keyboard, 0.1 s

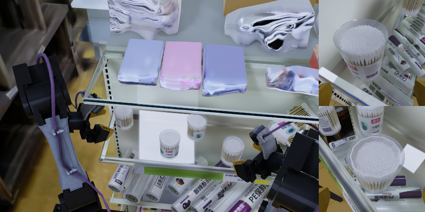R 255 774 557, -59 51 63, 74 1 68, 91. L -173 788 700, 83 43 36, 39 1 -92, 83. Camera 846, 0 71 70, 100 0 0

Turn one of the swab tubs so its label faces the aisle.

L> a1 f1 w3
